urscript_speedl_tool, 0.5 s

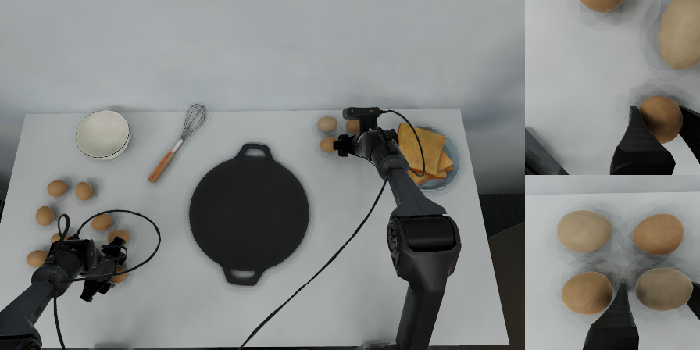R 233 963 457, 0 91 41, 100 -1 0, 64. L -356 959 132, 0 100 -1, 42 1 91, 41. Camera 985, -1 93 36, 100 1 0

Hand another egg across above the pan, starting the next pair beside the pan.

speedl(in_tool([-0.023, -0.131, -0.185, 0.34, -0.07, 0.57]), a=5) # right
rq_move(95) # right
speedl(in_tool([-0.065, 0.087, -0.117, -0.52, -0.06, 0.36]), a=5) # left
rq_move(163) # left
